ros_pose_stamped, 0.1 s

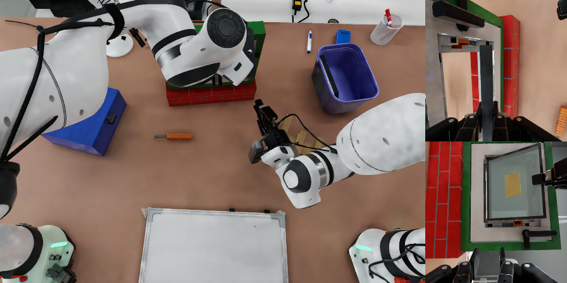R 446 -149 162, 93 38 2, -2 0 100, 31. L 514 2 268, 44 6 -90, -89 -10 -44, 15. Camera 0 2 927, 38 0 -93, 1 -100 1
right_pose: {position: {x: 0.4465, y: -0.1487, z: 0.1617}, orientation: {x: 0.389, y: 0.583, z: 0.591, w: 0.399}}
right_gripper: {position: 0.0315}
left_pose: {position: {x: 0.5136, y: 0.0023, z: 0.2681}, orientation: {x: -0.725, y: 0.649, z: -0.149, w: 0.174}}
left_gripper: {position: 0.0154}

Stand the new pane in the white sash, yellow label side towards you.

right_pose: {position: {x: 0.4463, y: -0.1488, z: 0.1617}, orientation: {x: 0.389, y: 0.584, z: 0.590, w: 0.399}}
right_gripper: {position: 0.0319}
left_pose: {position: {x: 0.5257, y: 0.0038, z: 0.2681}, orientation: {x: -0.725, y: 0.649, z: -0.150, w: 0.173}}
left_gripper: {position: 0.0000}
